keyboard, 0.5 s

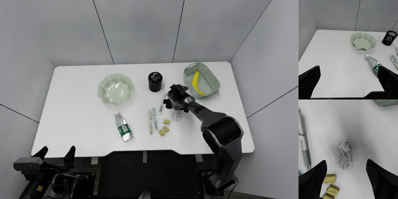R 142 819 339, 19 97 12, 95 -15 -29, 68. L -346 618 92, 4 47 88, 100 -7 0, 100. Camera 899, -2 90 43, 100 2 0

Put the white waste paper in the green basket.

R> a1 f4 s2 e1 l1
